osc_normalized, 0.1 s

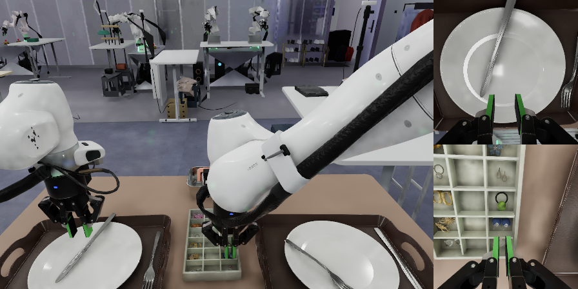R 391 -26 48, 1 0 -100, 4 -100 0, 12. L 392 322 114, 0 0 -100, 1 -100 0, 32. Camera -99 -4 572, 90 1 -44, 1 -100 -1

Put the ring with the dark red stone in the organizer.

[-0.003, -0.038, 0.086, 0.000, 0.000, 0.000, 0.73, 0.000, 0.000, 0.000, 0.000, 0.000, 0.000, 0.28]
